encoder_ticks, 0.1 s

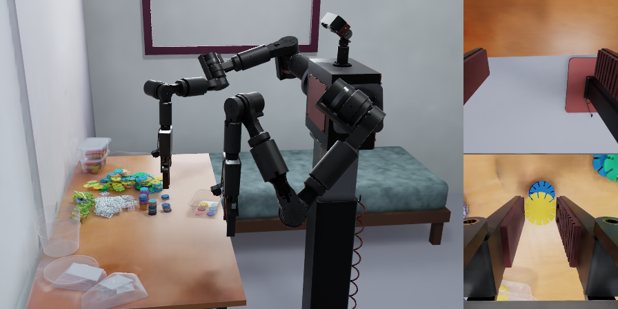R joints -13 82 53 -35 51 93 44, 572 -76 68, 3 0 -100, -9 -100 0, 28. L joints 50 71 -95 -114 -48 141 -50, 383 458 146, 4 -1 -100, 0 -100 1, 86. Camera 514 1776 855, -10 -93 -34, -99 11 0
1905,2980,2651,1653,2632,3109,2553,28,2614,2860,964,754,1503,3655,1483,86

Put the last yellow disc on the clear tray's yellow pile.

1907,2974,2650,1640,2637,3118,2560,27,2614,2860,964,754,1503,3655,1483,86
